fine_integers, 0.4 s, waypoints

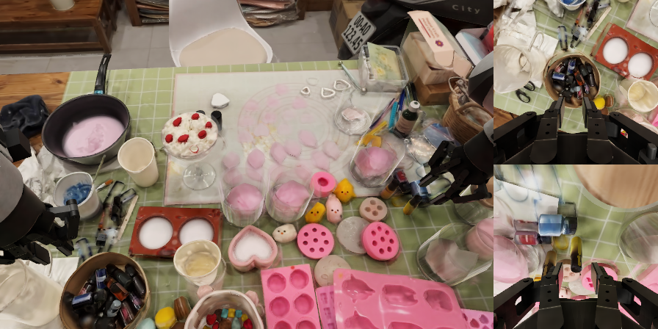R 498 -412 98, -7 40 -91, -98 -18 0, 35. L 363 256 262, 0 0 -100, 36 -93 0, 24. Camera 186 0 721, 54 -4 -84, -7 -100 0
49821,-41224,9763,-21803,18076,4622,3503,36328,25616,26224,-30854,-5748,-40,2351

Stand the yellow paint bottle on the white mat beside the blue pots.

49550,-39285,5546,-21190,18680,4527,3481,36325,25611,26216,-30854,-5751,-42,2360
